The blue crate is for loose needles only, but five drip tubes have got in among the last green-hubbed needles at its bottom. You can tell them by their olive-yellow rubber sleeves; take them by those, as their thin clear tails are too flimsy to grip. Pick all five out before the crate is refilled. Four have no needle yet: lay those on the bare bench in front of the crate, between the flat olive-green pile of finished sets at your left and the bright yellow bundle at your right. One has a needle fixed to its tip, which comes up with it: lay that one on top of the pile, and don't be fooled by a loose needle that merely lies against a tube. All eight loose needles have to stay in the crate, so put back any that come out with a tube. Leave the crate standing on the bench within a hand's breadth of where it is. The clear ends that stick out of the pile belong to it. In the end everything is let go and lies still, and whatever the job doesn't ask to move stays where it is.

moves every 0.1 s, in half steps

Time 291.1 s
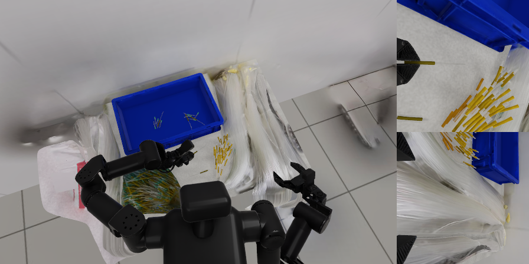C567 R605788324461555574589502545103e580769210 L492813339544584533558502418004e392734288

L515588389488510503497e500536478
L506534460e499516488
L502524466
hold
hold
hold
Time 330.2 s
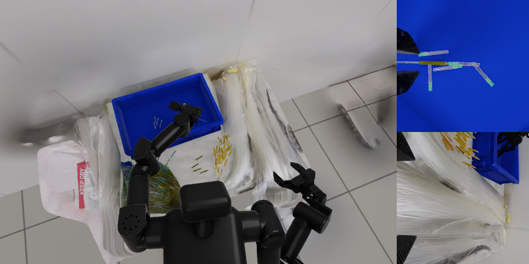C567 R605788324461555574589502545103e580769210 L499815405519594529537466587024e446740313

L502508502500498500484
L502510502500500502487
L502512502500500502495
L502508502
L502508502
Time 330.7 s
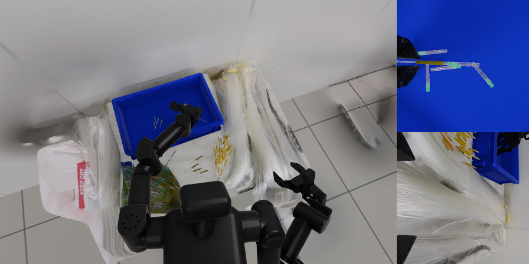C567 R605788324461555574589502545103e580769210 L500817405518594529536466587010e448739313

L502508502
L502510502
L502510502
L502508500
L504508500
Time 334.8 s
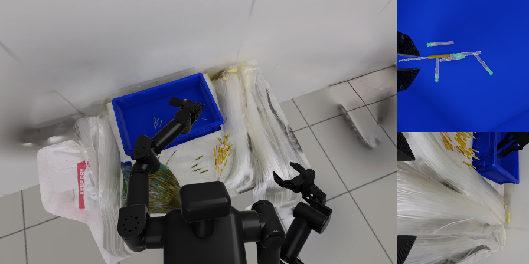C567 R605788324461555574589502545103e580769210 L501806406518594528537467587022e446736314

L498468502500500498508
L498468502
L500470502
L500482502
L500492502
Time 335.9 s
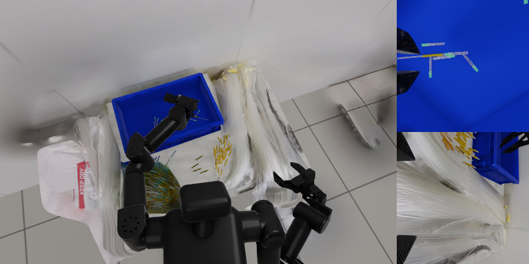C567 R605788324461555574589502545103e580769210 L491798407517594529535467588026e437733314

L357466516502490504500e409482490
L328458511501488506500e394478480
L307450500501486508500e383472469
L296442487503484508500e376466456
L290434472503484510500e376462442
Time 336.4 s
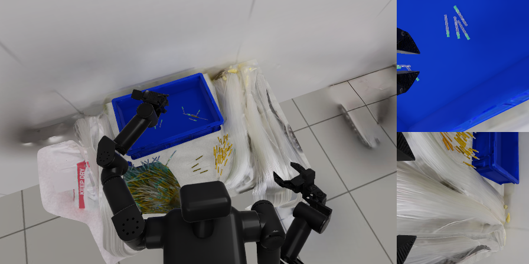C567 R605788324461555574589502545103e580769210 L447786407508595531527468591026e411726307

L290434454501484510500e379460428
L296430439501484508500e387460417
L307430424501484508500e396460406
L325434414499484508500e409462401
L345440408499484508500e425464401
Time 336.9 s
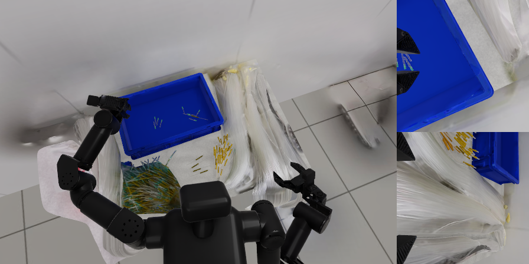C567 R605788324461555574589502545103e580769210 L401770389497595530517471594026e386717286

L367446409499486508500e439468402
L391454413499488508500e452474410
L416466424499490506500e464480424
L442476441500494504500e476486441
L466486464e488492464
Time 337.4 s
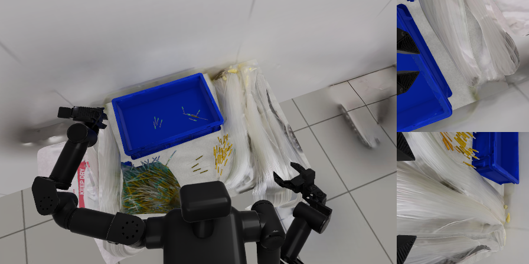C567 R605788324461555574589502545103e580769210 L380762372491595529510472596026e376712269

L488494485e496496485
L498498496
hold
hold
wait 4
R495500506e502502504
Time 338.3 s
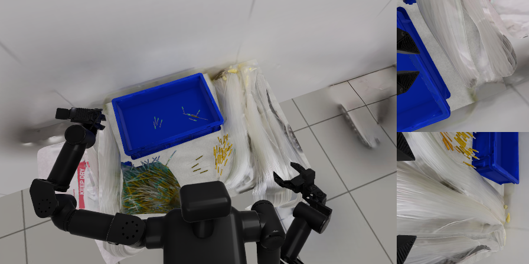C567 R605788324461555574589502545103e581769211 L378761370490595529510472596026e375711267

R484504520503496506500e502510516
R463506544505490511500e504520537
R442506568506486517500e508530555
R422502588510482519500e510534574
R402500602510476521500e508536589
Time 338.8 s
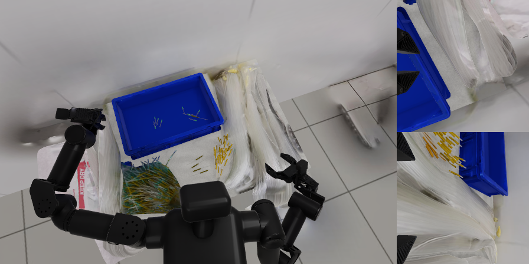C567 R592789339447546572583510555103e582774223 L378761370490595529510472596026e375711267

R383494614510472521500e510534606
R366482620510466519500e511528620
R354474618506462515500e511520630
R347466611505460511500e511508638
R341462603506458505500e508496640
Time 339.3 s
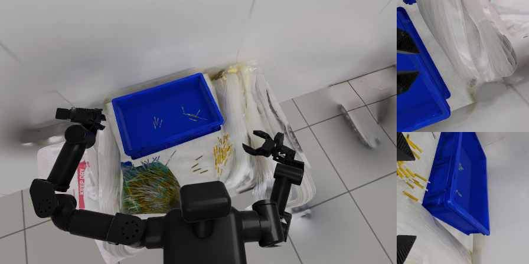C567 R558785366423534553561517577103e584779252 L378761370490595529510472596026e375711267

R347462589504458496500e508482642
R357464576503458488500e509468638
R374468566502462482500e509456634
R395476559501466476500e508446624
R420484551499472472500e507438614
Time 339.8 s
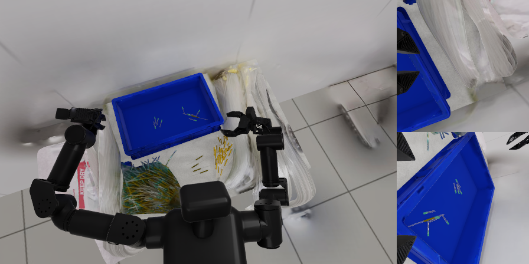C567 R527780383415545526535511593103e586770284 L378761370490595529510472596026e375711267

R444490548500478468500e509432600
R469494545502482466500e508430585
R491498543502488466500e510432574
R509498541502492468500e509436559
R520498536501496472500e507442547
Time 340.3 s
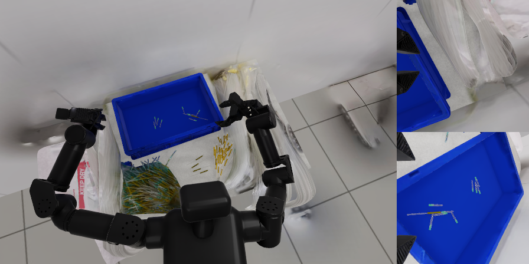C567 R522780393428567517525503597103e588755303 L378761370490595529510472596026e375711267

R523496531500498478500e506452537
R521498525500500482500e505464525
R516498516501500488500e502478514
R508498505e501492506
hold
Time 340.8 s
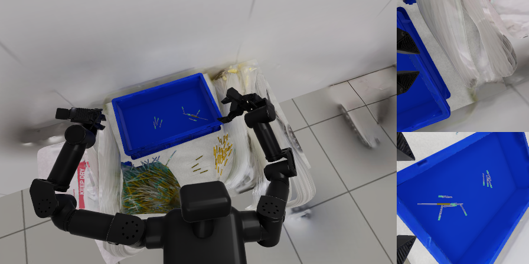C567 R525779397435574517525500597103e589748307 L378761370490595529510472596026e375711267

hold
hold
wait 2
R498502502498500500460
R496504504498502500460
R492506503500502500460
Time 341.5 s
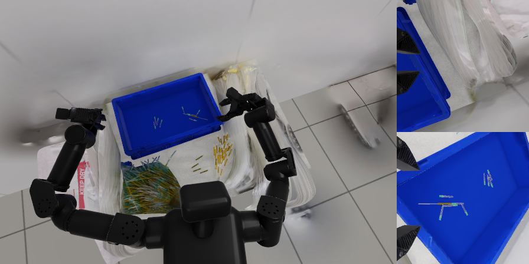C567 R525780398435575517525500597074e589748308 L378761370490595529510472596026e375711267

R490506503500500500460
R490508501500500500461
R492508503500500500471
R492506503498500500484
R492508503498500500495
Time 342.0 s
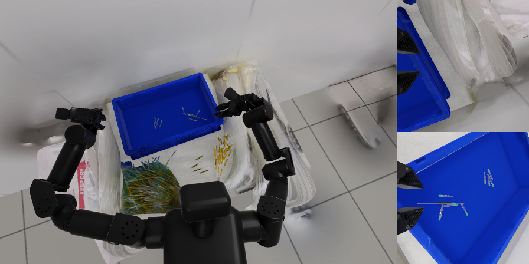C567 R524781398436575516525501597028e587748308 L378761370490595529510472596026e375711267

R492504503
R496502502
hold
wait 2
R486508502e492500503
R455532509498500500500e472496513
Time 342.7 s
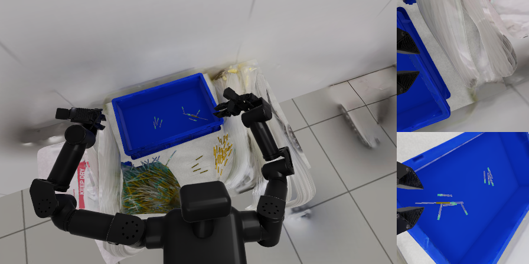C567 R521783399436575517526501597028e585748310 L378761370490595529510472596026e375711267

R416562513492500495500e448488528
R392586516491500489500e425478538
R389594518496502481500e411470540
R407594520501502474500e407464536
R433582523505504470500e410460530
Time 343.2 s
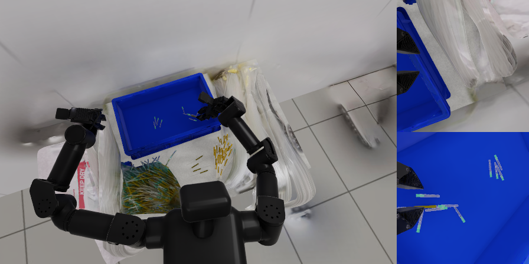C567 R498805404448584517529499596028e567742317 L378761370490595529510472596026e375711267

R460562532512506469500e419460523
R484538532513506473500e436466515
R495518524508504483500e461478508
R503506510503502492500e483490504
hold
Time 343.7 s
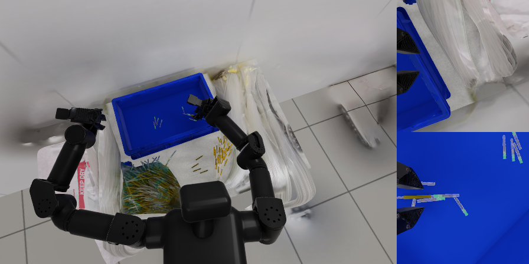C567 R494812410462589524531487594028e555736320 L378761370490595529510472596026e375711267

hold
hold
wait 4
R500506500500500500486
R502510498500500500486
R502514498500500502489
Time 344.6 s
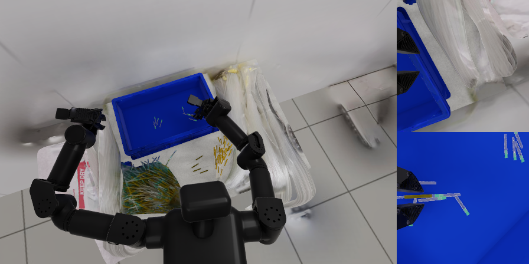C567 R495813410462589525532487594018e555736320 L378761370490595529510472596026e375711267

R500514498
R504514498
R502510498
R502510498
R502510498
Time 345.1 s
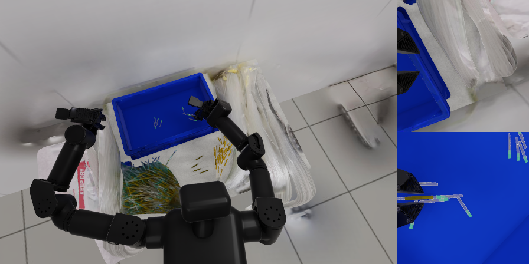C567 R495816409462589524531488594014e555737320 L378761370490595529510472596026e375711267

R502510500
R502510500e498490504
R500510500e496490504
R506508505
R504508504
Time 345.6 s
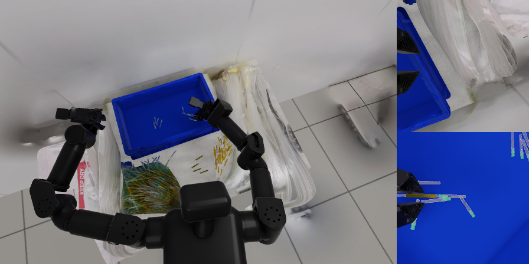C567 R496818410461589525532488594014e555737320 L379761370490595529510472596026e375711267

R498510500
R500514498
R500514498
R502512496
R505512492
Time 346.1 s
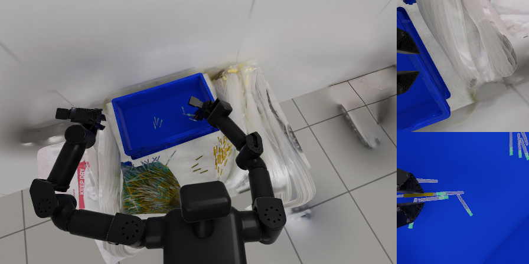C567 R495818411461588525531487594014e553736320 L379761370490595529510472596026e375711267

R505514492
R503514492
R505512492
R505512492
R505512492
R505512494
R505512494
R505512494
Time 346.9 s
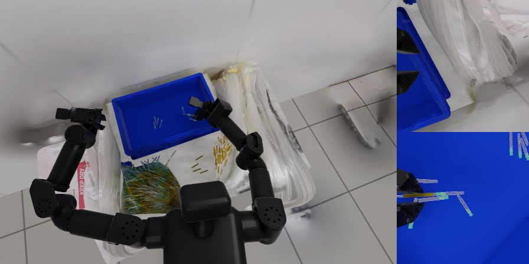C567 R495818411461588525531487594013e553736320 L379761370490595529510472596026e375711267

R505512494
R505512494
R505512494
R505512494498498498487
R505512494498498498487
R506512497498500498493
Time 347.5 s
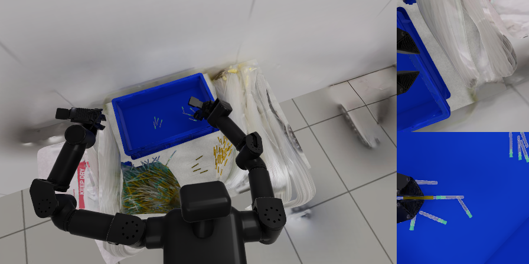C567 R495818410460589524530488594004e553736320 L379761370490595529510472596026e375711267

R507510495
R506510497
R506510497
R506498497
R506486497
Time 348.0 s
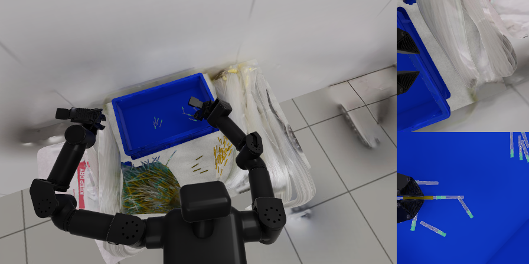C567 R495818410461589524531488594004e553736320 L379761370490595529510472596026e375711267

R504474498
R498466502
R496464504
R496464504
R498462504
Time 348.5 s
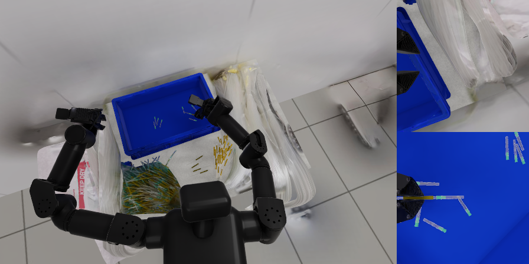C567 R496812409462590523531488594004e557735321 L379761370490595529510472596026e375711267

R496464504
R498476504
R496486504
R498494502
R498494502
R496494502
R496494502
R496494502
R496494502
R496494504
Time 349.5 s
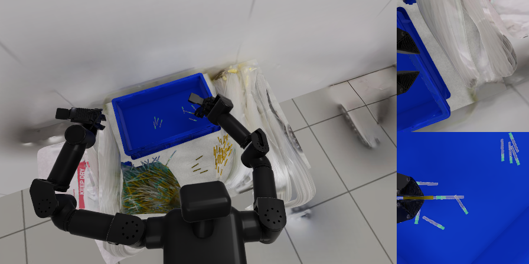C567 R496808409462589524531488594004e559733322 L379761370490595529510472596026e375711267

R498494504
R496496502
R494496501
R496496502
R482488496502494500498e500498500
R449468484506482503498e502496502
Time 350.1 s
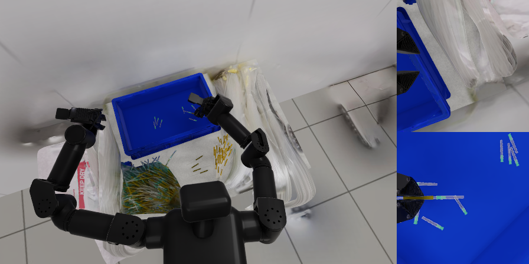C567 R496808409462589523530488595004e559733322 L379761370490595529510472596026e375711267

R406444461511464505498e504490502
R373426431515448506498e508486505
R361418398516438504498e507482507
R360420365516430504498e505480507
R375428339516426502498e507478507
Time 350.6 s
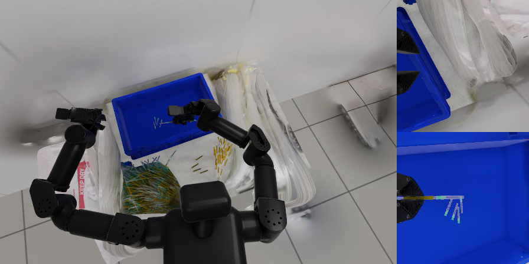C567 R463789384448585510480477595004e560730323 L379761370490595529510472596026e375711267

R403444324514428498498e507478507
R431460323511432495498e506480505
R458474340509442495498e506484505
R480484377507456495498e506486503
R492492425504472496498e504490502
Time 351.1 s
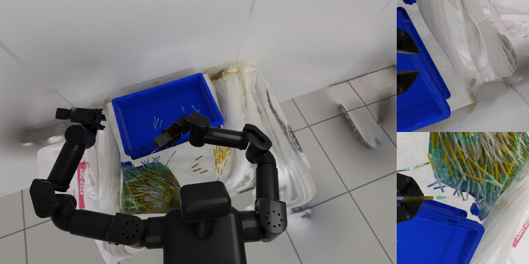C567 R449782345451587490436473572004e561726324 L379761370490595529510472596026e375711267

R497496472504488500498e504496500
R500498496
hold
hold
hold
R484536462504492500498e492518495
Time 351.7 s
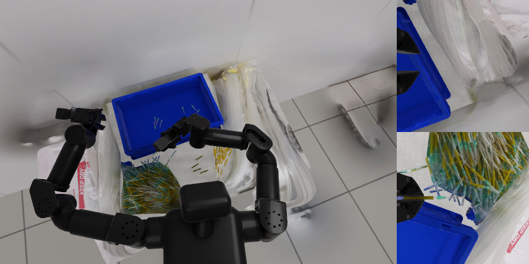C567 R449782343451587490434471569004e561727323 L379761370490595529510472596026e375711267

R449608363508472505498e478562481
R429650258505454513498e466598466
R456598316497466508498e477568475
R478552371495478508498e486544480
R486518448501492506498e495520491
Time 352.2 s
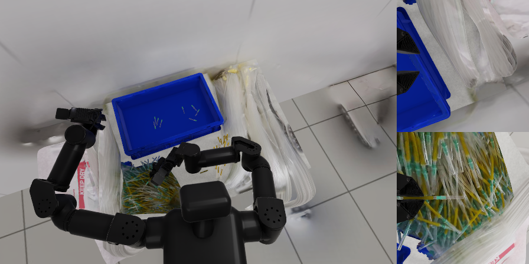C567 R438802311447583483423462552004e557739319 L379761370490595529510472596026e375711267

R497512459498494500498
hold
hold
hold
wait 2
R500492502500500500525
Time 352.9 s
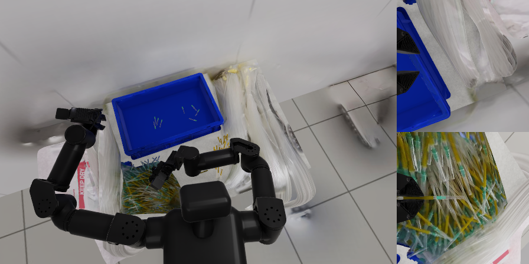C567 R438804305448583481422463550004e556741318 L379761370490595529510472596026e375711267

R500486500500500500525
R500488500500500502520
R500496500500500500507
hold
hold
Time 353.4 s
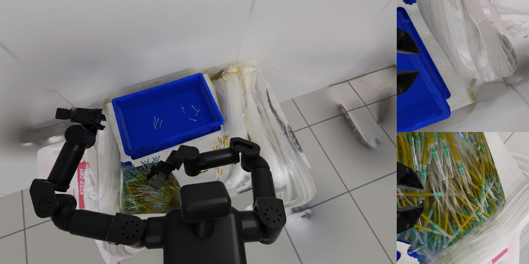C567 R438802306448583481422462550027e557740319 L379761370490595529510472596026e375711267

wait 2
R513504510498502498500e508498501
R548508538499506490500e530488505
R596512577498510480500e559476511
R641508608497518472500e585460512
R681494627498524468500e608448506
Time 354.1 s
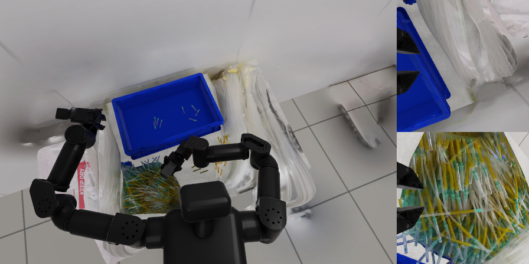C567 R460805321461590482421478558027e570734320 L379761370490595529510472596026e375711267

R711474630496528465500e623436496
R730454621494532467500e631430483
R736434601491536469500e633426465
R733416573489536473500e628428450
R718404547487536476500e618432437
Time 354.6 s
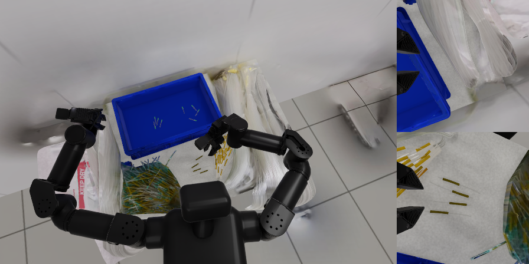C567 R519791343484597479438507578027e600718313 L379761370490595529510472596026e375711267

R695404522488534483500e605442429
R665410502489530489500e589454425
R632422489491526493500e570464431
R594440486492520497500e551476443
R553464490496512500500e528486465
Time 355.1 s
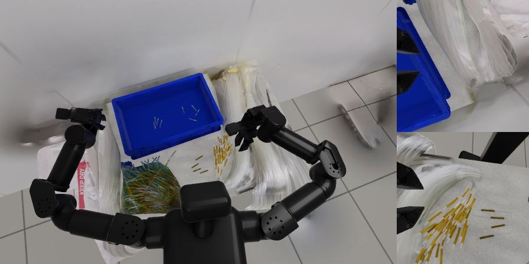C567 R553772342487595473458520589027e619708298 L379761370490595529510472596026e375711267

R521486496e512494485
R504496496
hold
hold
hold
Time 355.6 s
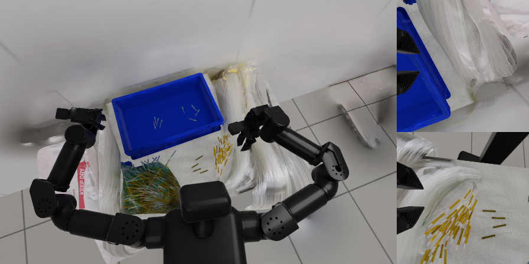C567 R554771342486595473459519589027e620708296 L379761370490595529510472596026e375711267

hold
hold
hold
hold
hold
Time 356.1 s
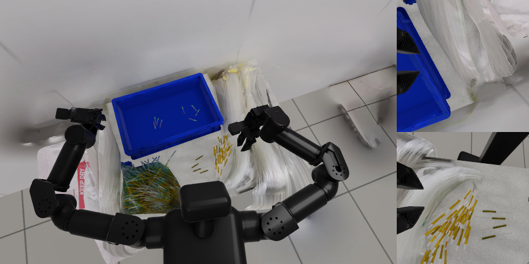C567 R554771342486595473459520589027e620708296 L379761370490595529510472596026e375711267

hold
hold
hold
hold
hold
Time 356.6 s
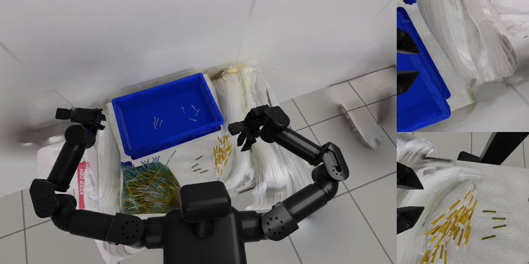C567 R554771342486595473459520589027e620708296 L379761370490595529510472596026e375711267

done
